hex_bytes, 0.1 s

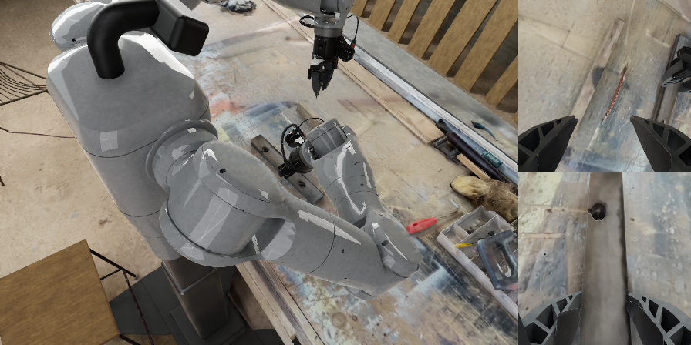R 96 824 641, -31 86 40, 79 0 61, 43. L 185 682 828, 0 97 -26, -54 -22 -81, 54. Camera 840, 1 79 61, 100 -1 0

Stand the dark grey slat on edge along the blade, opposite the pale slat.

83C7FB794800800800FFF81282A8047F481F7B04D9
